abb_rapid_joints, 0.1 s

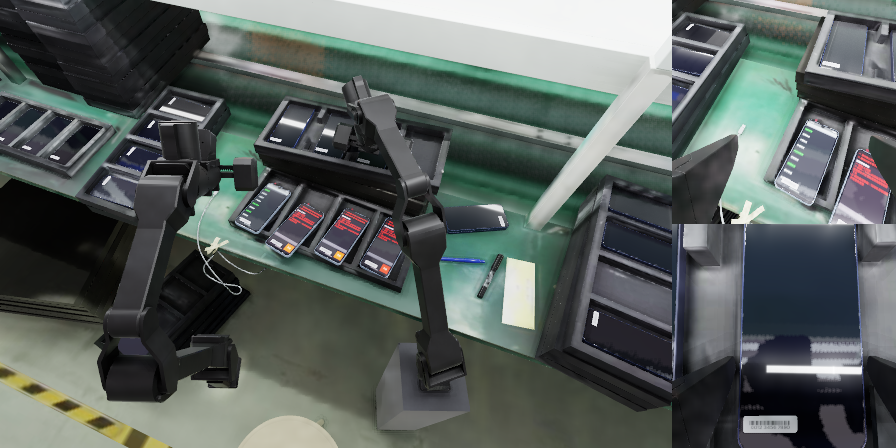R joints 18 131 133 -70 16 34, 510 -111 155, 42 -15 -89, -33 -95 1, 85. L joints -1 71 74 -44 0 0, 356 226 277, 77 -1 -64, -1 -100 -1, 86. Camera -149 -35 866, 53 2 -85, 1 -100 -2
T_ROB_R: MoveAbsJ [18.5,130.8,132.8,-70.4,16.1,34.1], vmax, fine, tool0;
T_ROB_R: g_MoveTo 85.0;
T_ROB_L: MoveAbsJ [-0.6,70.6,74.4,-43.8,-0.2,0.3], vmax, fine, tool0;
T_ROB_L: g_MoveTo 86.0;

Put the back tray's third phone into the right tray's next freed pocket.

T_ROB_R: MoveAbsJ [18.4,130.7,132.8,-70.4,15.9,34.1], vmax, fine, tool0;
T_ROB_R: g_MoveTo 59.4;
